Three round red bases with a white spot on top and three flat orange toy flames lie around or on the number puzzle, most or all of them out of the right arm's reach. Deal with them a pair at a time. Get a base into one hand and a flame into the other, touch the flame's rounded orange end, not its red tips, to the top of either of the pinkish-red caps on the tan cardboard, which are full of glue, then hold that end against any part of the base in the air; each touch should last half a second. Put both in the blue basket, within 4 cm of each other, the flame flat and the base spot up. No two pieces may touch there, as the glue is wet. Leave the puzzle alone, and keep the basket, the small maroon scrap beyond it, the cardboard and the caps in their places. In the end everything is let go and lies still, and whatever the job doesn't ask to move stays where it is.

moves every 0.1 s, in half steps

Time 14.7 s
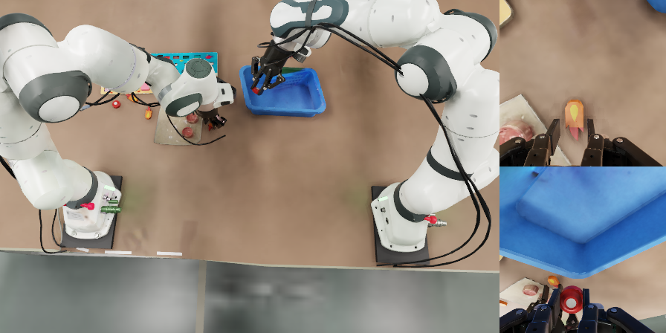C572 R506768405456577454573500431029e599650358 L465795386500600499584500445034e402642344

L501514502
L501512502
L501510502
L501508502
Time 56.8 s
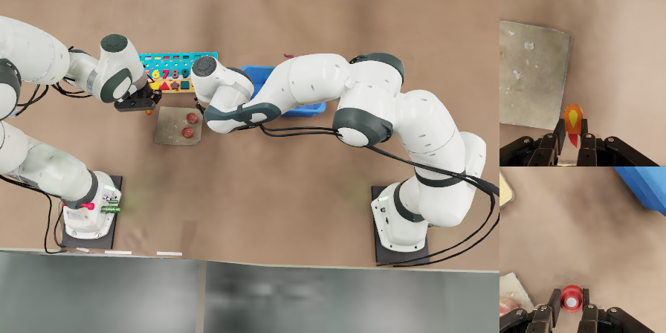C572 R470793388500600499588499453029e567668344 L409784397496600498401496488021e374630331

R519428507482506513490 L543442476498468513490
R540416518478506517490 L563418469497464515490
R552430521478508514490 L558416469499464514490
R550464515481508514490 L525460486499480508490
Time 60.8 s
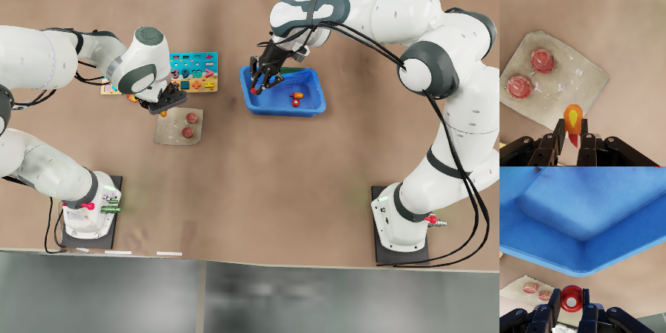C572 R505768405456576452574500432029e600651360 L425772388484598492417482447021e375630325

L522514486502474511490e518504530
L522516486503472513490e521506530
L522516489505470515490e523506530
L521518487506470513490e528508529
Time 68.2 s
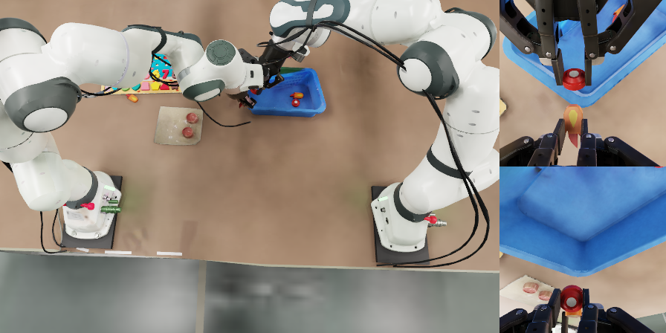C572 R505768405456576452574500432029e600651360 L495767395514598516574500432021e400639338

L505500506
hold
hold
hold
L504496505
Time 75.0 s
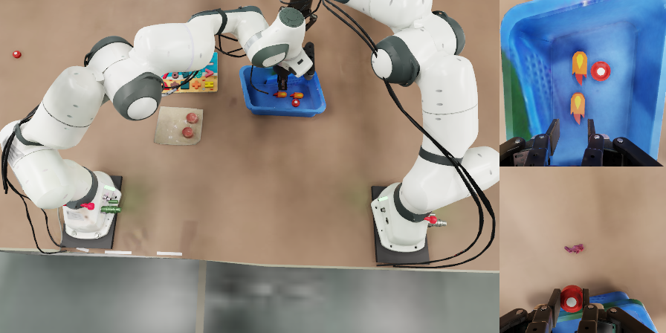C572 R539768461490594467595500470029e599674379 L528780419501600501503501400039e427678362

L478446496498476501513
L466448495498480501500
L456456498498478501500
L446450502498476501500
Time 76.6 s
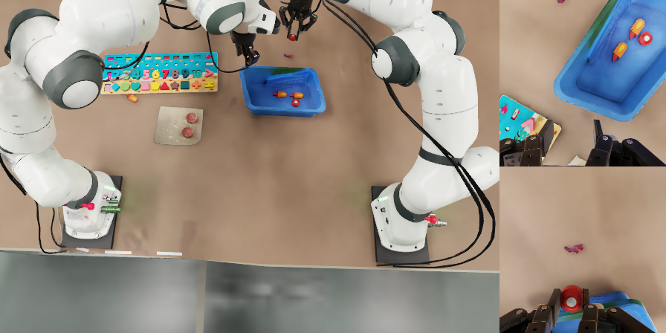C572 R539768461490594467595500470029e599674379 L496749424501600501555500417048e405647353

L470482496498492501500
L476492494498494501500
L482496494498494501500
L482494494498494501500
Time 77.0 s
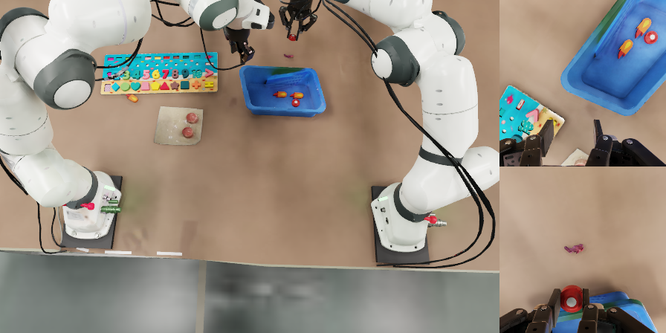C572 R539768461490594467595500470029e599674379 L492746425500600500559500419048e402645351

L485494495
L483494493498496501500
L483494493498494501500
L485496495
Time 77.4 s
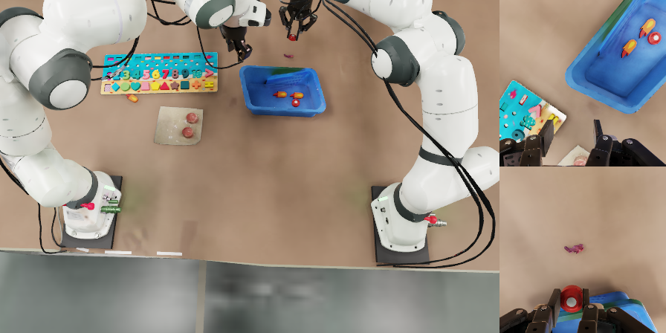C572 R539768461490594467595500470029e599674379 L489745425501600501562500421048e401644351

L491498492
L495502491
L495502491
L495502491
L495502491
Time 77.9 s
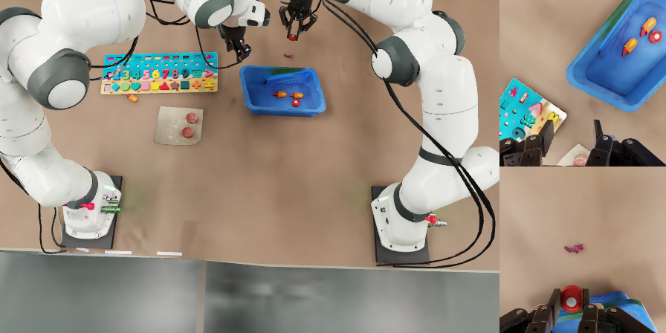C572 R539768461490594467595500470029e599674379 L489745425500600500562500422048e401643350

L498500494
hold
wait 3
L492502509500498500500e500500503
L473508536500492500500e495504512
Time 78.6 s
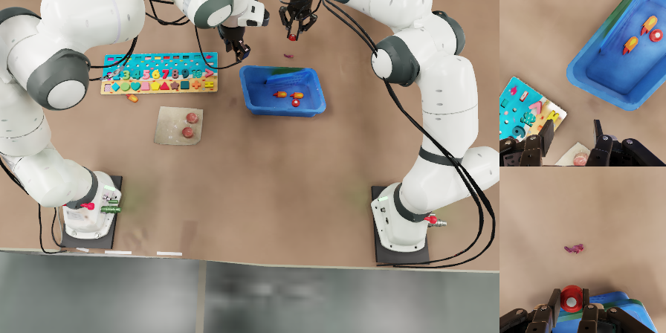C572 R539768461490594467595500470029e599674379 L487745426500600500563500423048e400643351

L444516572500484500500e488508526
L413526607500476500500e483512541
L383532630500470500500e475516551
L352536644502464499500e465518557
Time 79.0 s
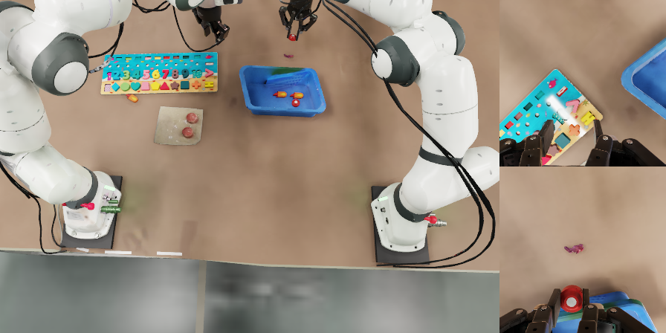C572 R539768461490594467595500470029e599674379 L465750449499600500578500437048e395646359

L320540650502460499500e453520562
L287546648500456500500e443522565
L258550636500452500500e432526564
L235552618502450499500e419528562
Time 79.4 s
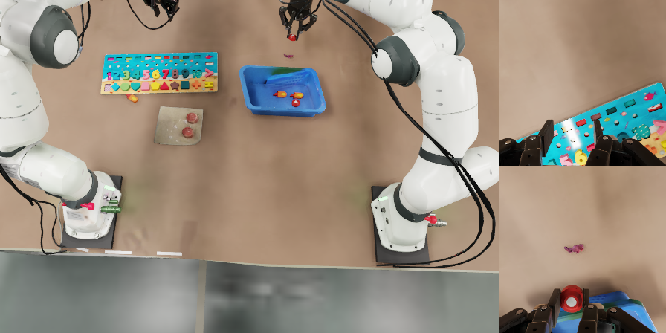C572 R539768461490594467595500470029e599674379 L416760478499600500595500468048e382650372

L215554593502450499500e408528553
L203554564499448498500e399530545
L201556534499448498500e394532536
L205554504502450499500e392530522
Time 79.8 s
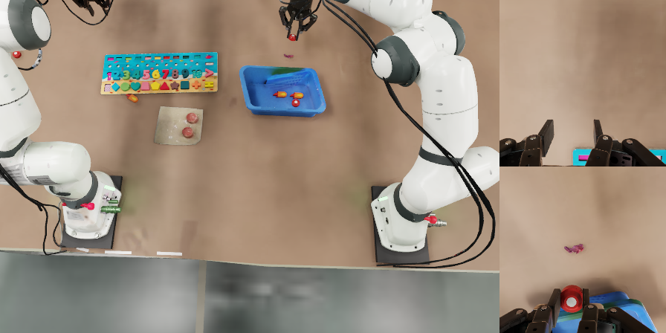C572 R539768461490594467595500470029e599674379 L351771489500600499600500508048e361656380

L218552474503452500500e393528508
L237550450502456499500e398526498
L261546434500460500500e403528492
L293542428500464500500e414526487
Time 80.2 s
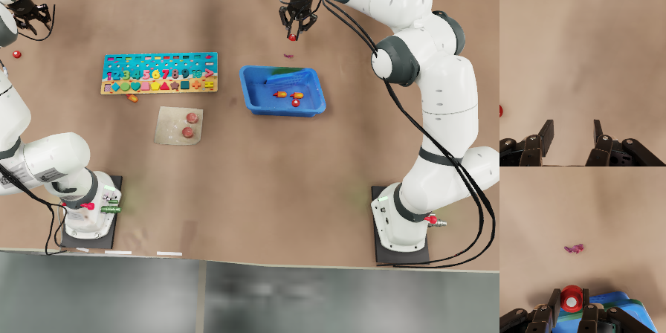C572 R539768461490594467595500470029e599674379 L295781476500600499591500541048e340661379

L329536428500468500500e427522483
L369528434500476500500e442516482
L407520451503482500500e459512486
L451512474503490500500e477506491
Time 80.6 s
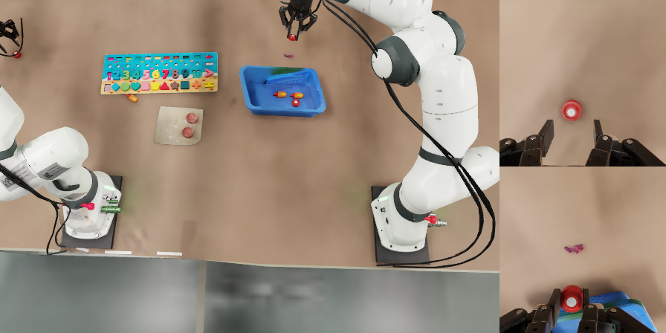C572 R539768461490594467595500470029e599674379 L269786462500600500583500556048e329664376

L488506495e492504497
L504502505
L501502504
L496502501
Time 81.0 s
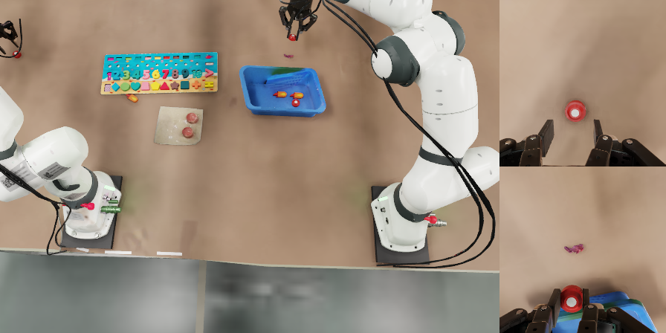C572 R539768461490594467595500470029e599674379 L269787462500600500582500557048e328664375

hold
hold
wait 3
R496502495e497498497
R488504486503498497490e494488490
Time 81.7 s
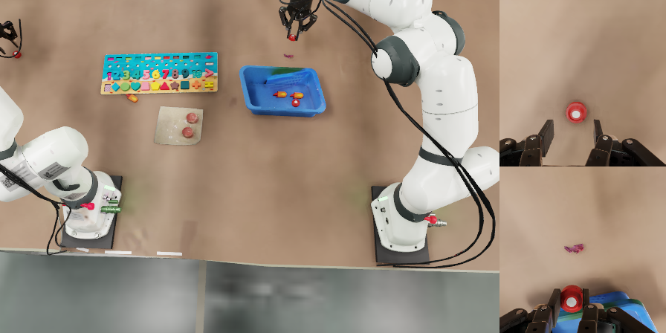C572 R539769461490594467595500470029e598674378 L268787462500600500582500557048e328664375

R478508471506496495490e489472478
R472510458512494492490e484452463
R469512445515492493490e484440453
R471514433516492494490e486434444
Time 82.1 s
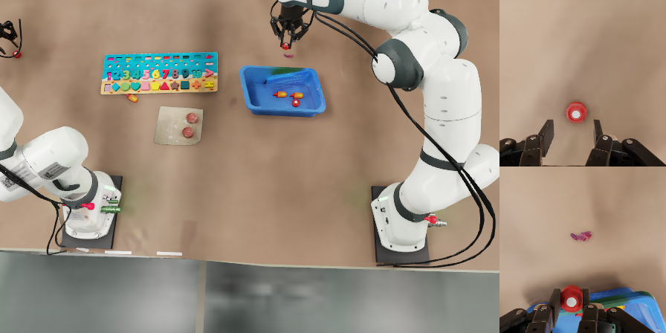C572 R532771451496597474597498476029e596666371 L268787462500600500582500557048e328664375

R475514422518490493490e488432437
R482514415519488494490e494430431
R487514408520488496490e498432428
R495516406520488499490e505436427
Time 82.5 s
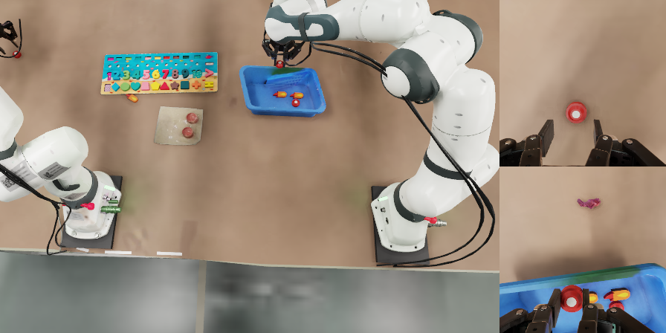C572 R527774434501599487599497485029e594653358 L268787462500600500582500557048e328664375

R503514405518488500490e512442429
R508510408516488500490e516450436
R513508417514490501490e518458442
R512508431510492502490e518466453
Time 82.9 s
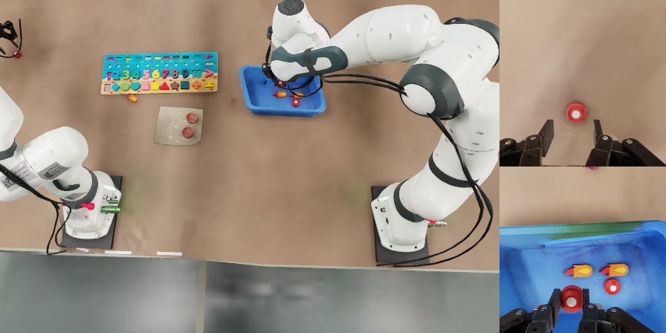C572 R528776415501600497600498493029e597643346 L268787462500600500582500557048e328664375

R512506447507494502490e514476464
R509502471504496502490e509486479
R505500490e506492489
hold
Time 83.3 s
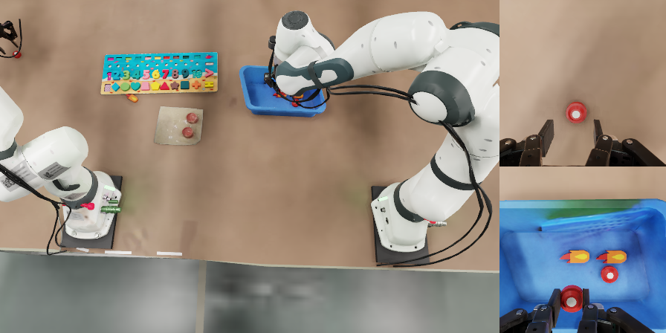C572 R529776410500600499600499496029e598641342 L268787462500600500582500557048e328664375

hold
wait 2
R501522502 L500506500
R501544502 L498512501
R500558503 L500516503
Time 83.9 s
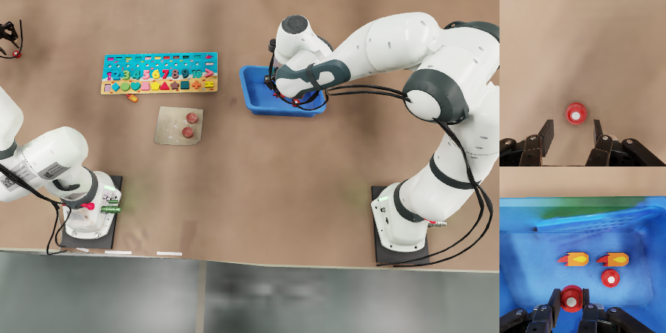C572 R529782410501600499600499496029e596643344 L268789462500600500582500557048e328665376

R497552503 L498514504
R497544503500498500490 L500512503
R498548504 L498512501
R500542503 L498514501
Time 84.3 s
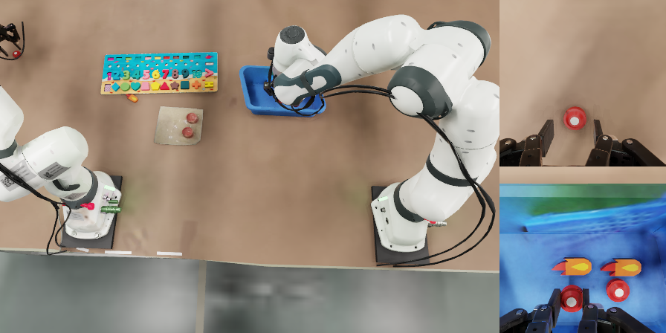C572 R529793410501600499600499497029e592647348 L268792463500600500582500557048e327667377

R500532503 L497514503
R498514501 L497520503
R498510501 L498526501
R500508500501500502514 L500522500
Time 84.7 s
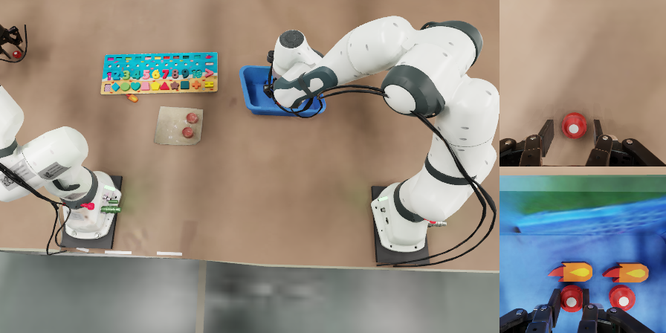C572 R529796411500600499600500497029e590649350 L268796463500600500582500557048e326670378

R500506500501500502509 L500512500
R502502499500500500509 L500504500498500501460
L500504500498500501460
R500484500 L500504500500500500460
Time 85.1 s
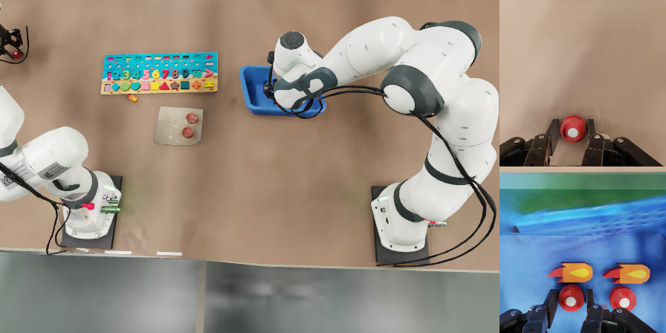C572 R529797411500600500600500497037e590649350 L268797463500600500582500557032e326671379

R500470500 L500500500500500500465
R502444499 L502500499500500500471
R503430497 L502500499500500500471
R503450495 L502500499500500500471
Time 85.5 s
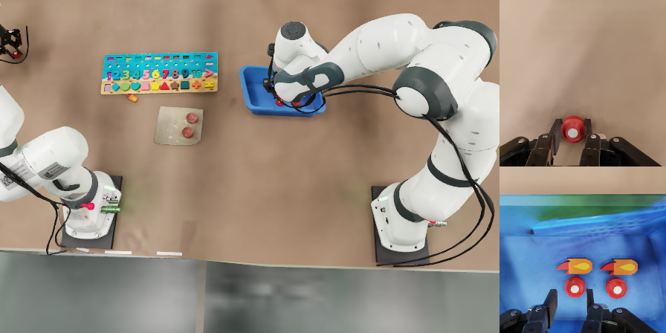C572 R529786411500600500600500497037e594645346 L268797463500600500582500557029e326670378

R503454495 L502486499
R500448497 L502472499
R500450497 L502474499
R502444496 L510452494499518498490
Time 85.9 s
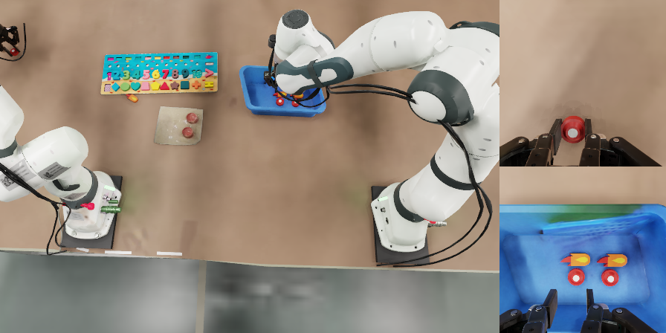C572 R529776411500600500600500497037e598640342 L268793463500600500584500554029e327667377

R502444496 L519432491499534498490
R500452497 L532430485499528498490
R503480495 L533458480500516500490
R500512497 L529492485500512500490
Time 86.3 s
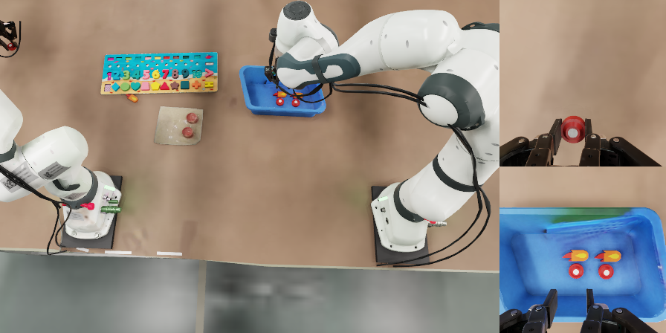C572 R529768411500600499600500497037e601638339 L273782461500600500592500540029e330660373

R499506498 L522492492500510500490
R499494498 L516480494500508500490
R500496497 L513482491
L512490492500504500490
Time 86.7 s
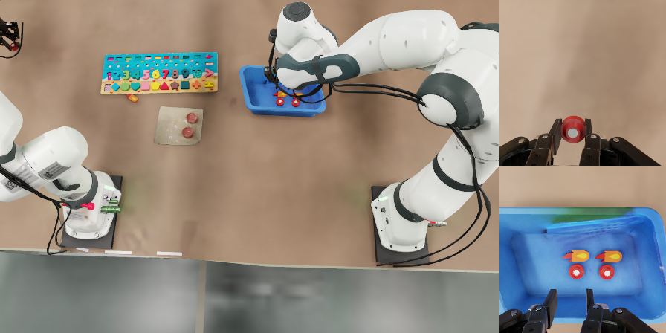C572 R529769410500600499600500497037e601638339 L277780460500600500594500535029e332656370

L510492494500506500490
L512490495500506500490
L510488494500506500490
L507490496
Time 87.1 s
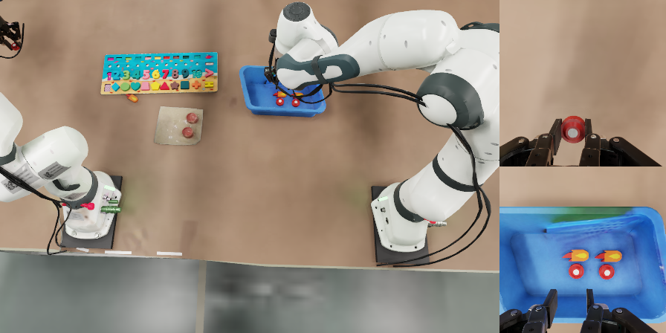C572 R529769410500600499600500497037e601638339 L279779459501600500595499531029e333655369

L503494497
hold
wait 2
L508498503500502500490e503498500
L535502512500510500490e514496504
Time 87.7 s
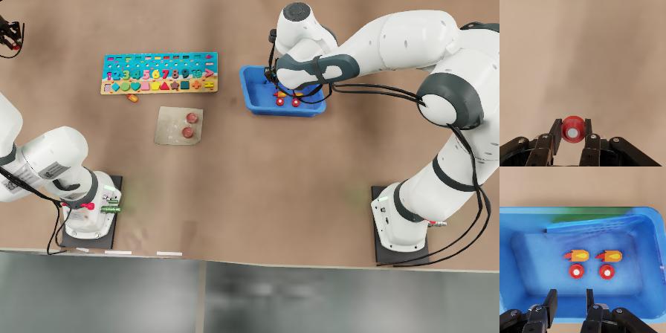C572 R529769410500600499600500497037e601638339 L281778459501600500596499529029e334654369

L573504529498522501490e528494511
L612504544500532503490e544492515
L641504547501540502490e557488517
L667506541500546500490e566486515
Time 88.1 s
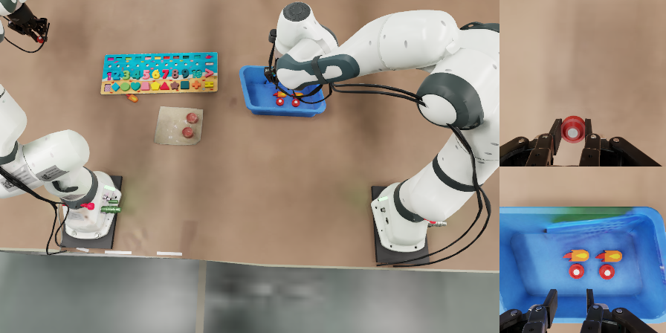C572 R529769410500600499600500497037e601638339 L307779468500600500600500503029e343652372

L693508534500552500490e574486512
L716506527500560500490e582486509
L732508508500566500490e588484501
L739508486500568500490e591482492
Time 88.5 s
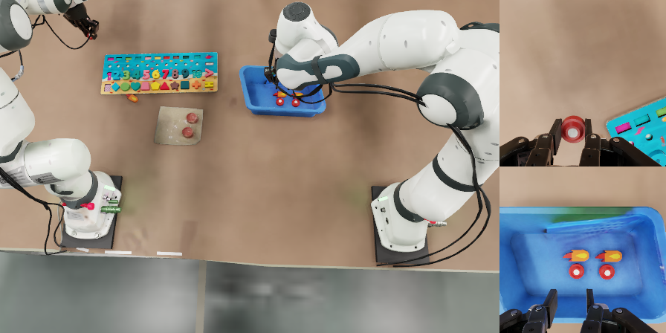C572 R529769410500600499600500497037e601638339 L348781473500600499593500462029e358650374

L745510463502570499490e593482483
L746510438502572499490e593482473
L736508415500574500490e588482464
L723508394500574500490e582484458
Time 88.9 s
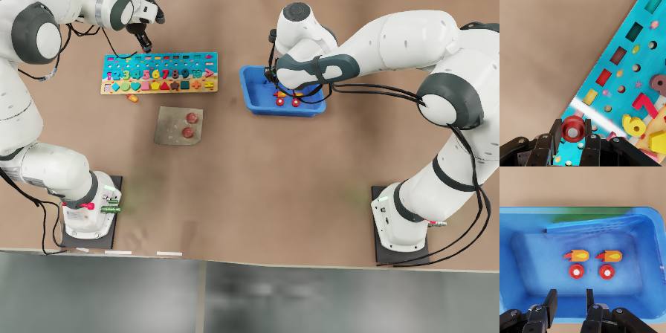C572 R529769410500600499600500497037e601638339 L407783457500600499552500414029e379646367

L706508377500574500490e574484452
L686510363502572499490e565484447
L662508354502568499490e557486443
L638506351500564500490e548486443
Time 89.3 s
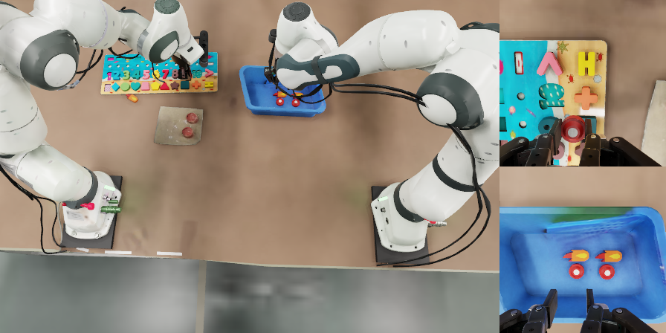C572 R529769410500600499600500497037e601638339 L447785427500600500499500400029e392643357

L614506354500560500490e538488443
L592506365500554500490e529490448
L570506376500548500490e523490453
L553504393499542498490e517492459
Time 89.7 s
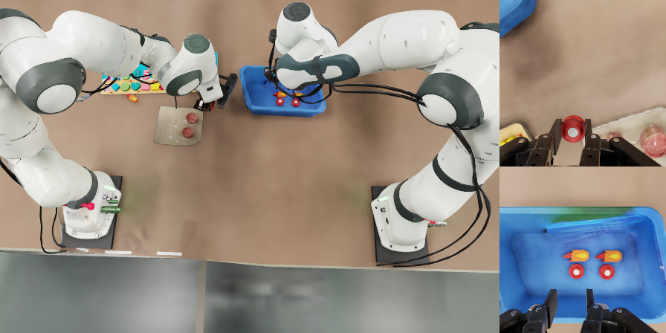C572 R529769410500600499600500497037e601638339 L466787398499600500459500409029e398641346

L539502413499532498490e511492467
L523502441500522500490e506494476
L512500468502512499490e504496486
L503498492e500498494
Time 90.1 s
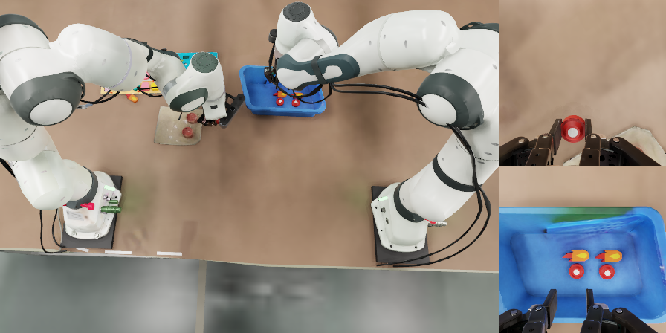C572 R529769410500600499600500497037e601638339 L471787387500600500447500415029e400640342

hold
hold
hold
hold
L501522502
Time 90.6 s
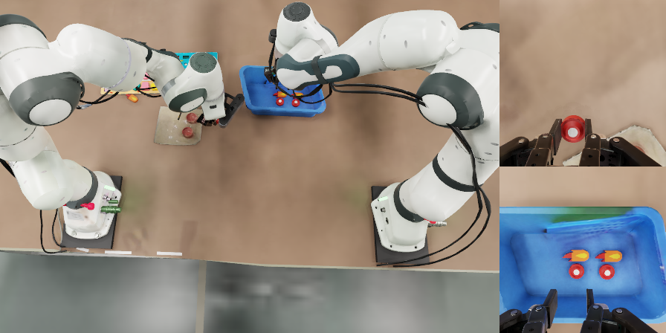C572 R529769410500600499600500497037e601638339 L471787387500600500447500415029e400640342

L500544500
L503550500
L504538502
L504516502
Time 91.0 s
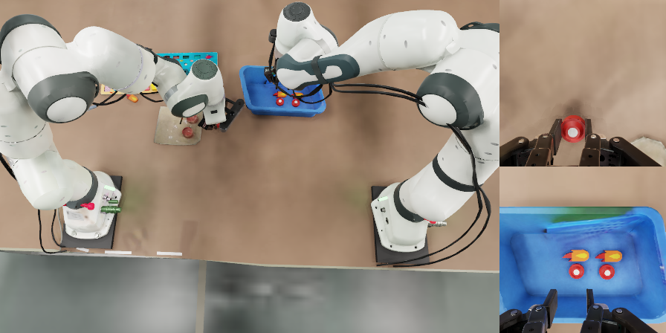C572 R529769410500600499600500497037e601638339 L470795387500600500447500415029e405643345

L501512502
L501510502500500500514
L501508502500500500513
L501504502500500500513
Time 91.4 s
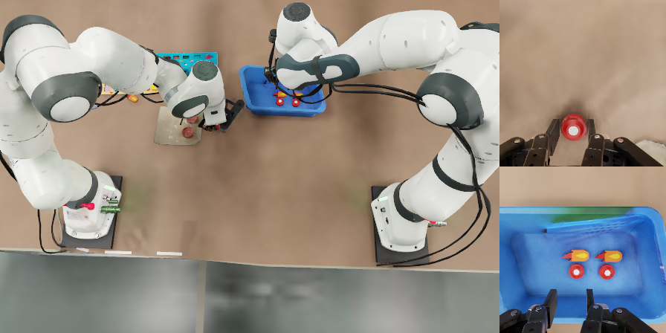C572 R529769410500600499600500497037e601638339 L470797387500600500447500415039e406644345

L503504500500500500506
L503488500
L501472502
L489440502
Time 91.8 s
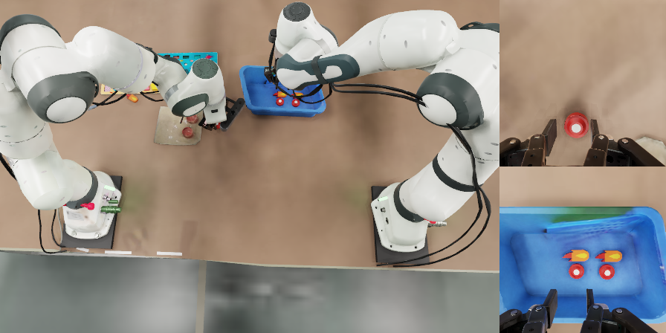C572 R529769410500600499600500497037e601638339 L471793387500600500447500415042e404642344

L477420504
L481448503
L492488499
L503516497
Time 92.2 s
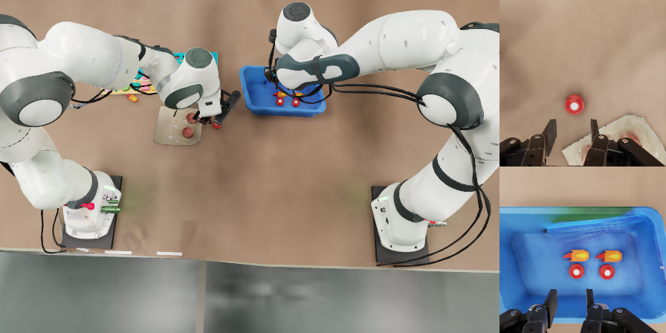C572 R529769410500600499600500497037e601638339 L468784388500600500446500416042e397638340

L506508500
L503496500
hold
hold
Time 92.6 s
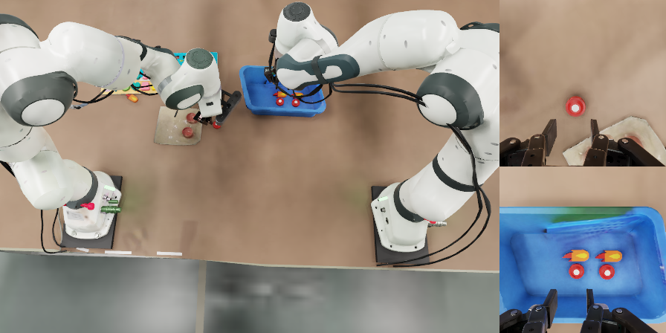C572 R529769410500600499600500497037e601638339 L468785388500600500447500416042e397638341

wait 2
L489500509e497500503
L458502534e485496507
L414502566e468492515
L372502587e452488518
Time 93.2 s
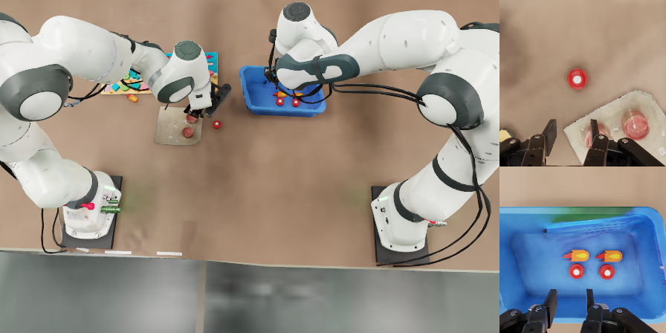C572 R529769410500600499600500497037e601638339 L456785397500600500447500415042e393637342

L345502587e441484514
L329502574e437484507
L320504558e438484501
L323504540e441486493
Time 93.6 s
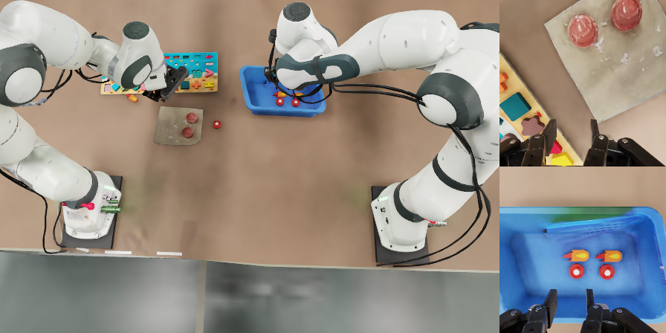C572 R529769410500600499600500497037e601638339 L419786411500600500447499415042e380634344

L338504521e450488488
L365502506500500500500e460490484
L401502496e471492485
L444502496e484496490
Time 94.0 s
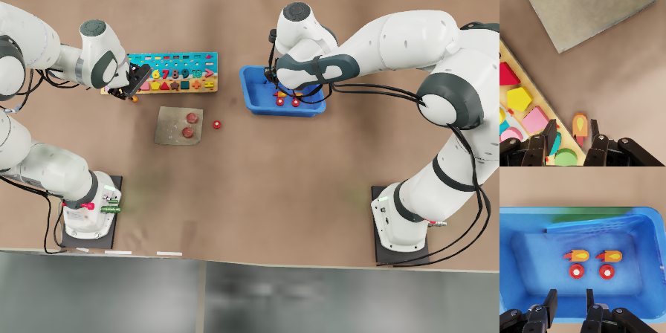C572 R529769410500600499600500497037e601638339 L393786413500600499448499415042e372632341

L483502499e495498497
hold
hold
hold
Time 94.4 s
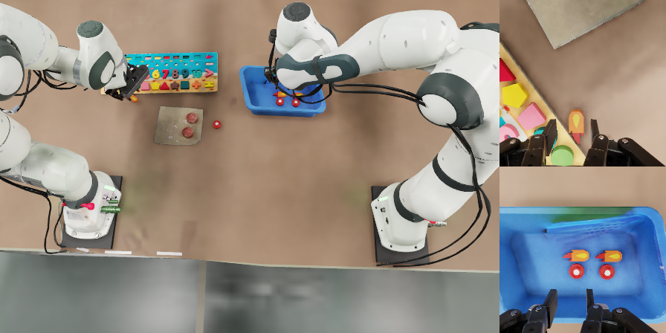C572 R529769410500600499600500497037e600639339 L392786412500600499447499415042e372632341

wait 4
R492500499e496502501
R469504498500506500500e484508506
R435508492500514500500e466520513
R405512485502518499500e451530516
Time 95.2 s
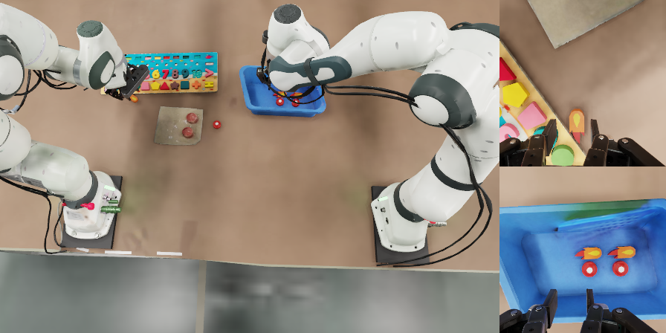C572 R520771409500600500600500490037e596641341 L392787413500600500447500415042e372632341

R387516476500522497500e439538515
R378518468500524497500e432544514
R372524460499526498500e428550509
R374526453502528499500e430554505
